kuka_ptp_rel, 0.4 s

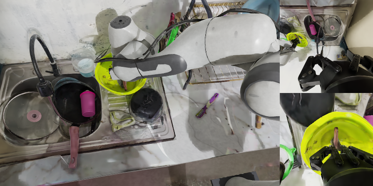R joints 16 46 22 -89 -22 129 46, 575 6 44, -2 -2 -100, 1 100 -2, 18. L joints 1 -64 9 -161 2 127 5, 350 434 400, 49 -3 -87, 1 100 -3, 87. Camera 127 58 794, 43 -14 -89, -17 -98 7

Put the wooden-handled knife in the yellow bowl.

R: PTP_REL {A1 0.10, A2 0.19, A3 -0.09, A4 0.30, A5 0.22, A6 -0.28, A7 -0.14}
R: GRIP(0.0)
L: GRIP(87.5)
